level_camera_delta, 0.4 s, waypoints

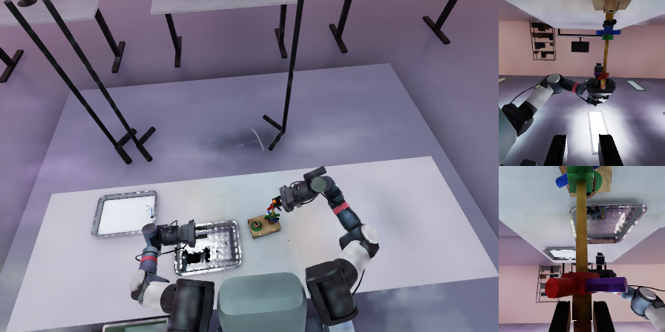R 93 1136 507, -80 60 -9, 11 -1 -99, 17. L -231 1190 389, 99 2 10, -10 2 99, 24. Camera 1422, -2 85 53, 100 2 0

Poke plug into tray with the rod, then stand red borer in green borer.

R500549499500500500483 L500500500500500500501
